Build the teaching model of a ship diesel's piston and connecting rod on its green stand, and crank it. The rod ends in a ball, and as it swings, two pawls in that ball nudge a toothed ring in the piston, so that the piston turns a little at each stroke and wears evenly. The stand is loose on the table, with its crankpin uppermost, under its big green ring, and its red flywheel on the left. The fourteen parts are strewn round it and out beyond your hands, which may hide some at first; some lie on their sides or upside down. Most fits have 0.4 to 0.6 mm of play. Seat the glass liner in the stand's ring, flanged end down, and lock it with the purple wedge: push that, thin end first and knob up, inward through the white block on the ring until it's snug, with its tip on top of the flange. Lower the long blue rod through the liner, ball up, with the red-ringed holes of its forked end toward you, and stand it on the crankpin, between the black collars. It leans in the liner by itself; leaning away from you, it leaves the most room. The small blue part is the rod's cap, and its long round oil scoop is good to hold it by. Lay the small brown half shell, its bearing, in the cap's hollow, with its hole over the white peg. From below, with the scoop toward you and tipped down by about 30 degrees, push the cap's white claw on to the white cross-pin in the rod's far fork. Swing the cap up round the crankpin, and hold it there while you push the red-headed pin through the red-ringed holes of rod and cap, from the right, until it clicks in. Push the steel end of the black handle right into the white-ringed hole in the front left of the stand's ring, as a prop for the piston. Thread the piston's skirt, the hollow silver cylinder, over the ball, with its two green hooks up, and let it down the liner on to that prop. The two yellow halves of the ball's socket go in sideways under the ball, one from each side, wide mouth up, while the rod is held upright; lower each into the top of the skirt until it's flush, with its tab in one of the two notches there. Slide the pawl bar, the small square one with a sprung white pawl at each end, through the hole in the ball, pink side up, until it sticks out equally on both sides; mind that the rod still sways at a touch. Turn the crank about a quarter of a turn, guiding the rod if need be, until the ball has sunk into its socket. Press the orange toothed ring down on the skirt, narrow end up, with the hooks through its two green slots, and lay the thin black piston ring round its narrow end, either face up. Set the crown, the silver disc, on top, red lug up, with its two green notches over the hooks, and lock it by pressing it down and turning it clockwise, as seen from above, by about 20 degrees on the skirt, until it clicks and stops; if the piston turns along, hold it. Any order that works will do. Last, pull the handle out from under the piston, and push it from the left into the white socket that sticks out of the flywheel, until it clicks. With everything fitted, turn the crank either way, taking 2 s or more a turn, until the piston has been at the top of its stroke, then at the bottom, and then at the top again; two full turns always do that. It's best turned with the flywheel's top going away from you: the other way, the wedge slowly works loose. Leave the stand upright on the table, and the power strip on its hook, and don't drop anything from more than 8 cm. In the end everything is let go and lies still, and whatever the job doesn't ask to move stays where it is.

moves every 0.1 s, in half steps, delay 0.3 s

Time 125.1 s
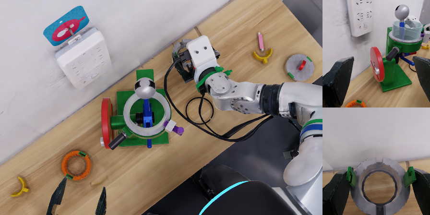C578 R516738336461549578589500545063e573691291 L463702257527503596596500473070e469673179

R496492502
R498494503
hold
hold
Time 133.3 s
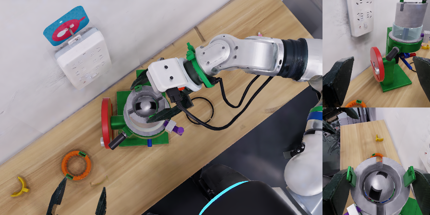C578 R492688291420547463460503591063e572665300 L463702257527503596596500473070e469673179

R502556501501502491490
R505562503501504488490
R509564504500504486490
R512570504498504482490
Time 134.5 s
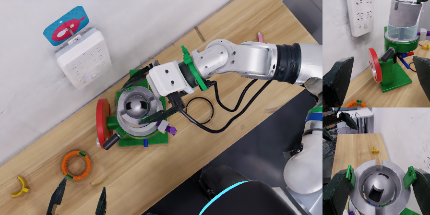C578 R488687290414534461456492590063e572670300 L463702257527503596596500473070e469673179

R527590507495508465490
R527590507495508465490
R527590507495508465490
R527590507495508465490
R527582507495508465490
R527576507495508465490
R527570507495508465490
R527564507494508467490
R527556507494508469490
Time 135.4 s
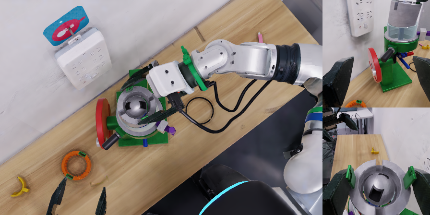C578 R487687290414534461456492590063e572670300 L463702257527503596596500473070e469673179

R523550506495508472490
R518542505497506473490
R515534503496506478490
R515528503496506481490
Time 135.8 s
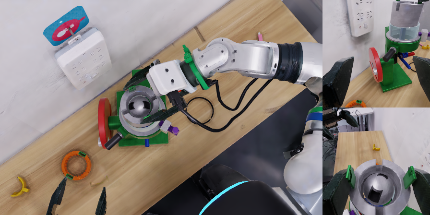C578 R489688291416538462457495590063e572669300 L463702257527503596596500473070e469673179

R514524505497506483490
R511518502497504486490
R508512503496504488490
R506504502498504489490
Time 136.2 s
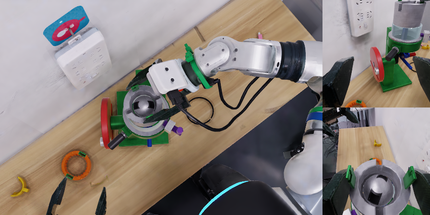C578 R490688291417542462458498591063e572667300 L463702257527503596596500473070e469673179

R505494503498502492490
R505488503
R503482502
R501486503
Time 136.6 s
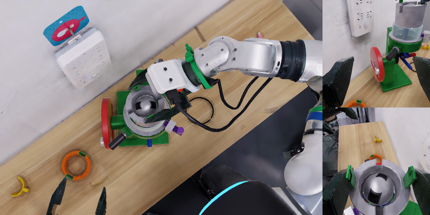C578 R491689291419546464459501591063e572666300 L463702257527503596596500473070e469673179

R501490503
R499494504
R499494504
R499496504
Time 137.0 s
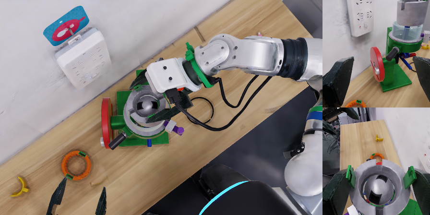C578 R491687291420548463459502591063e572665300 L463702257527503596596500473070e469673179

R501496503
R501496503
hold
hold
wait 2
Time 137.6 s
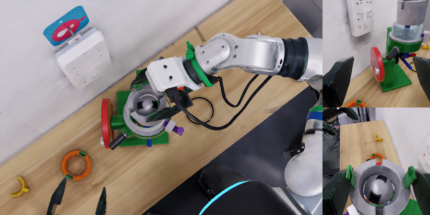C578 R491687291420548463459502591063e572665300 L463702257527503596596500473070e469673179

R497502501500500507490
R498506499499500512490
R497508498499498516490
R497506498500498514490
R498502496500498510490
R498500496501498506490
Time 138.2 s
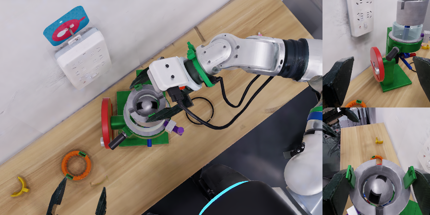C578 R492687291418544463459502591063e573666300 L463702257527503596596500473070e469673179

R498506496
R499512497
R499516497
R499518497
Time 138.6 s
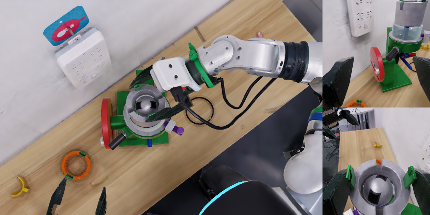C578 R491687291416539462459500591063e574668299 L463702257527503596596500473070e469673179

R499528497
R499540497
R499550497
R502560497500502493490
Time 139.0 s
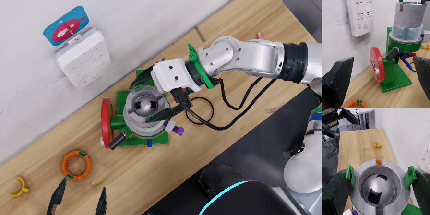C578 R491688291416538462458499591063e574669299 L463702257527503596596500473070e469673179

R506566499499504487490
R509562501499504484490
R512568504496506481490
R512566504495506482490
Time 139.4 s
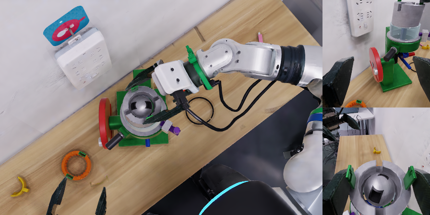C578 R490688291414533460457495590063e574671299 L463702257527503596596500473070e469673179

R511568505497506483490
R511568505498506482490
R513570506498506479490
R513574506498508479490
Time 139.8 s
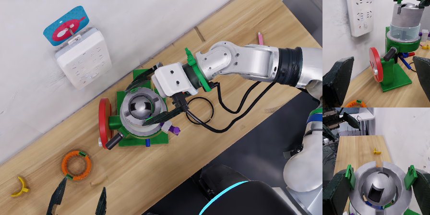C578 R489690290414531460456494590062e574672299 L463702257527503596596500473070e469673179

R513572509498508479490
R513572509499510477490
R516572509500510476490
R516572509498510474490
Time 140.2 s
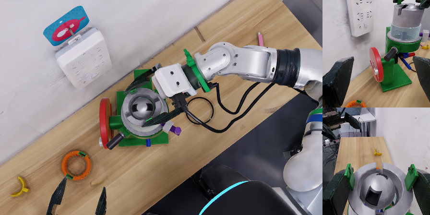C578 R489691290414529458455494589063e573673298 L463702257527503596596500473070e469673179

R516572509498510474490
R516570509498510474490
R516570509498510474490
R516570509498510474490
R516564509499510473490
R516556509499510473490
R516550509498510472490
R516542509498510474490
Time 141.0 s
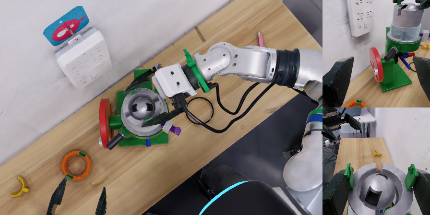C578 R489691290414529458455493589063e573674298 L463702257527503596596500473070e469673179

R513534509498508474490
R512528508499508477490
R510522507499508480490
R510514507499508484490
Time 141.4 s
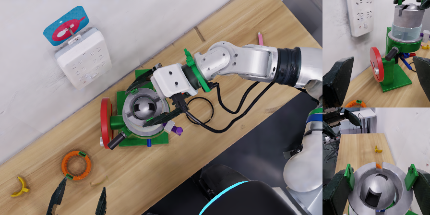C578 R490691290415534459455496589063e573672299 L463702257527503596596500473070e469673179

R508508506499506484490
R508502506497506486490
R508496506498504489490
R508488503498504492490
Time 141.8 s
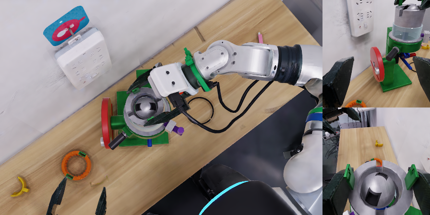C578 R490691290417540461457498590063e573670299 L463702257527503596596500473070e469673179

R505482503500502493490
R505478503
R503472502
R501466498500500500490
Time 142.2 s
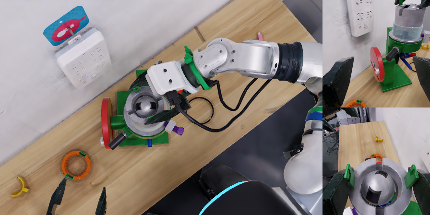C578 R491691291419546463459502591062e572668300 L463702257527503596596500473070e469673179

R498468499
R497472498
R495474497502496508490
R498494496
